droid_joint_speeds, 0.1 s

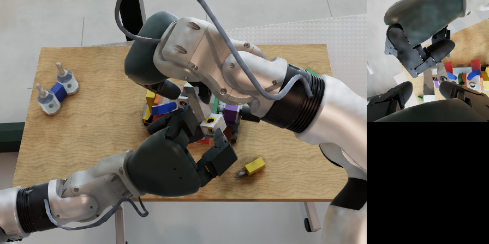R joints -117 -34 71 12 2 6 62, 278 13 347, -13 -38 -92, 38 83 -40, 39, tips -27 53 125, -25 99 122, -53 37 50. L joints -53 62 -62 -41 73 20 24, 246 -16 297, 71 -54 -44, -35 -82 45, 20, tips 17 67 118, 20 95 116, 49 35 46. Camera 1 3 803, 46 3 -89, 1 -100 -3

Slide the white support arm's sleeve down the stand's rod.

[0.00, 0.00, 0.01, -0.01, 0.02, 0.00, -0.01, 0.53, 0.000, 0.000, 0.000, 0.000, 0.000, 0.000, 0.000, 0.000, 0.000, 0.00, 0.00, 0.00, 0.01, 0.00, 0.00, 0.00, 1.00, 0.000, 0.000, 0.000, 0.000, 0.000, 0.000, 0.000, 0.000, 0.000]
